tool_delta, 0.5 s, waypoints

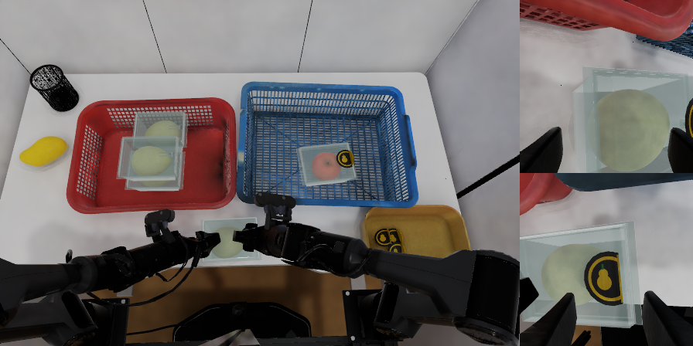R 21 773 176, -29 91 28, 95 31 -3, 45. L -103 824 178, 58 71 40, 78 -63 -1, 70. Camera 902, 3 92 39, 100 -3 0

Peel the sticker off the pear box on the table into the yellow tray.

R501510539502497490477 L495501523500498491494
